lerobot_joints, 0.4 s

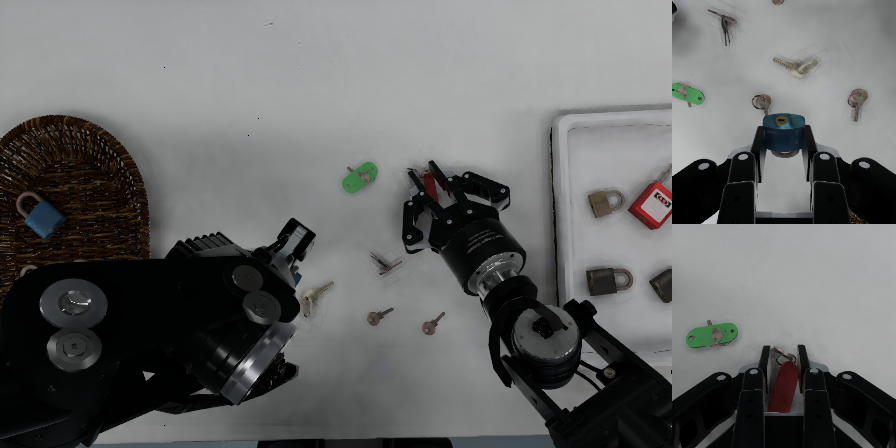R joints 28 -2 29 46 46 4 9, 450 -89 21, 74 37 -56, 44 -90 0, 25. L joints -93 9 26 -89 -34 30 30, 323 77 119, 12 -7 -99, -80 58 -14, 30. Camera 311 5 703, 12 2 -99, 1 -100 -2
{"right_j1.pos": 27.6, "right_j2.pos": -1.9, "right_j3.pos": 29.2, "right_j4.pos": 46.3, "right_j5.pos": 45.6, "right_j6.pos": 4.2, "right_j7.pos": 8.7, "right_grip.pos": 28, "left_j1.pos": -93.2, "left_j2.pos": 9.1, "left_j3.pos": 25.8, "left_j4.pos": -88.6, "left_j5.pos": -34.0, "left_j6.pos": 29.7, "left_j7.pos": 30.2, "left_grip.pos": 34}

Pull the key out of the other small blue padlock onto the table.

{"right_j1.pos": 27.7, "right_j2.pos": -1.5, "right_j3.pos": 29.2, "right_j4.pos": 45.7, "right_j5.pos": 45.6, "right_j6.pos": 4.9, "right_j7.pos": 8.4, "right_grip.pos": 41, "left_j1.pos": -93.2, "left_j2.pos": 9.1, "left_j3.pos": 25.8, "left_j4.pos": -88.6, "left_j5.pos": -34.0, "left_j6.pos": 29.7, "left_j7.pos": 30.2, "left_grip.pos": 0}
